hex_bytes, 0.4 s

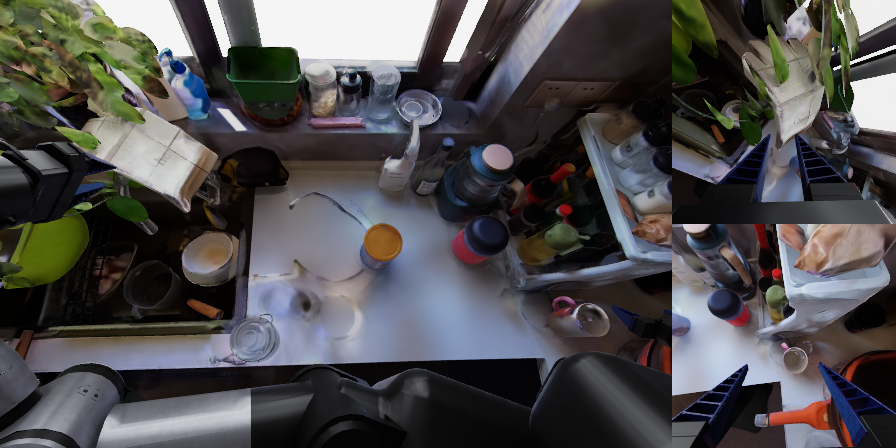R 626 618 75, 4 83 56, 100 1 -7, 103. L -359 473 268, 7 78 62, 59 -54 60, 38. Camera 909, 4 93 37, 100 -4 0

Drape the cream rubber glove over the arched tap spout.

8008008008008008000008007EB5A4800800800A0A
